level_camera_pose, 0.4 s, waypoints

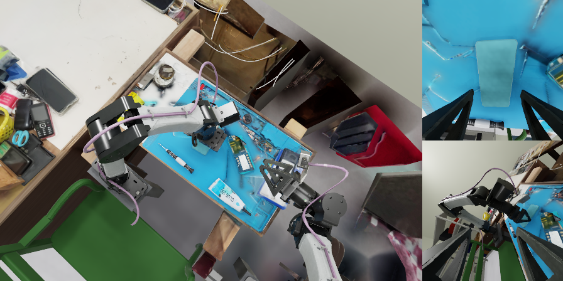R 149 743 113, -77 1 64, 31 88 35, 72. L -16 934 239, 0 100 1, 86 0 -51, 76. Camera 963, 0 97 24, 100 0 0
R537686278423501564531588535072 L496733310500600501586500449076

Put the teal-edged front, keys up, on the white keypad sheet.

R537686278423501564531588535073 L495736310498600500586501449071
